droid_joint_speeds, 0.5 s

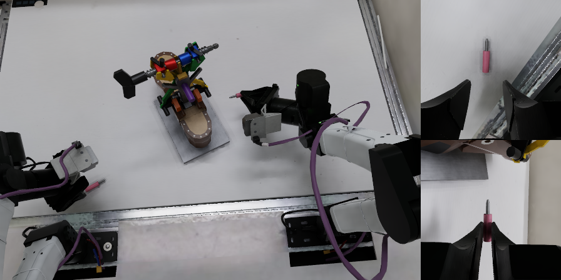R joints 11 86 27 28 -49 -86, 332 -130 89, 40 85 -34, 56 6 83, 10. L joints 14 50 32 -63 29 70, 140 284 65, 27 -44 -86, -86 -52 0, 44. Camera -30 -28 804, 33 -1 -94, -7 -100 -1

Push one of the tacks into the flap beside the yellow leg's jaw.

[0.24, 0.28, -0.12, 0.61, 0.18, 0.05, 0.99, 0.00, 0.00, 0.00, 0.00, 0.00, 0.00, 0.48]
